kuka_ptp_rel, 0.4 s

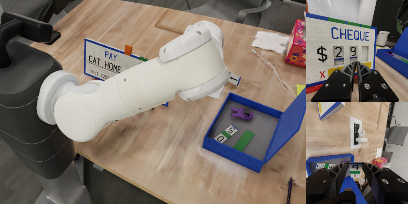R joints -109 41 92 -110 39 16 25, 480 -363 271, 55 -5 -84, 84 1 55, 33. L joints 49 -70 10 -102 -51 -15 68, 399 -119 114, 90 -38 -20, -37 -92 11, 0. Camera -346 -552 1009, 59 31 -74, 47 -88 0

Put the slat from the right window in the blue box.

R: PTP_REL {A1 -6.12, A2 2.41, A3 -7.80, A4 8.32, A5 -23.30, A6 -19.97, A7 -4.55}
R: GRIP(0.0)
